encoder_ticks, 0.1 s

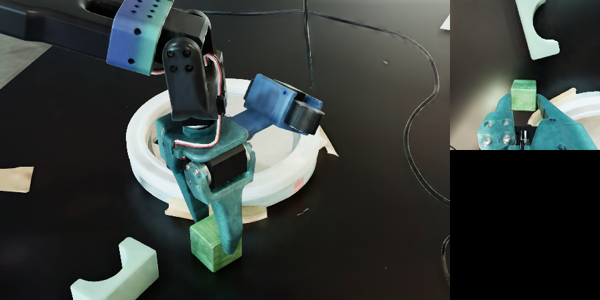R joints -10 27 -12 68 -42, 254 30 26, 7 -3 -100, -81 58 -7, 28. Camera 368 -316 373, -23 77 -60, 96 28 -2
1935,2359,1915,2825,1572,28

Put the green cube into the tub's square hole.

1935,2360,1915,2825,1572,12
